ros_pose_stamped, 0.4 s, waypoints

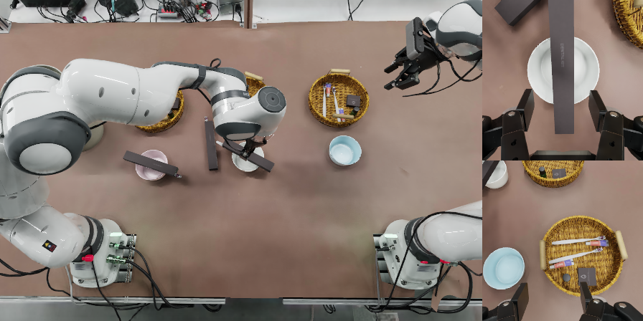R 484 -439 272, 6 41 -91, 99 -16 0, 60. L 297 2 133, 6 12 -99, 85 -52 -1, 59. Camera -93 26 1054, 35 1 -94, 0 -100 -1
right_pose: {position: {x: 0.4841, y: -0.4395, z: 0.2715}, orientation: {x: -0.744, y: -0.633, z: -0.160, w: 0.140}}
right_gripper: {position: 0.0600}
left_pose: {position: {x: 0.2966, y: 0.0023, z: 0.1330}, orientation: {x: -0.870, y: -0.488, z: -0.056, w: 0.035}}
left_gripper: {position: 0.0595}

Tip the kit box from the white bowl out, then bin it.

right_pose: {position: {x: 0.4840, y: -0.4395, z: 0.2714}, orientation: {x: -0.744, y: -0.633, z: -0.161, w: 0.140}}
right_gripper: {position: 0.0603}
left_pose: {position: {x: 0.2983, y: 0.0003, z: 0.1302}, orientation: {x: -0.865, y: -0.497, z: -0.060, w: 0.037}}
left_gripper: {position: 0.0601}
